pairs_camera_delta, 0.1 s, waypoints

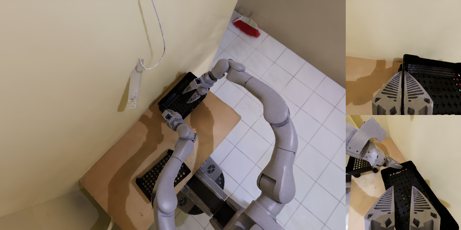R 90 -114 1153, -52 40 75, -38 -90 21, 58. L -48 -22 1213, -37 -38 85, 65 -75 -5, 6. Camera 1366, -1 -23 -97

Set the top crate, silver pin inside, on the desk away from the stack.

R: position x=+1 y=+0 z=+1 rotation rx=+0.2 ry=-0.3 rz=-0.2 grip=+1 | L: position x=-2 y=-5 z=-5 rotation rx=+0.2 ry=-0.3 rz=-0.2 grip=-6
